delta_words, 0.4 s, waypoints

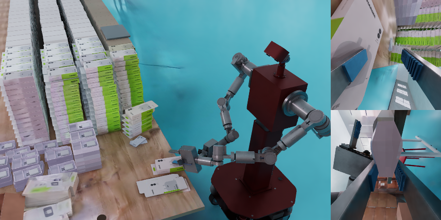R 180 1327 1408, -72 -2 -69, -2 100 0, 27. L 45 1265 1381, -75 36 56, -29 -93 22, 63. Base. Head 0 54. Camera 1339, 0 56 83, 100 0 0

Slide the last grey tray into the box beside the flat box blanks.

R left 5 up 1 near 2 tipaway 0 close 5 L right 0 open 1 B500500500
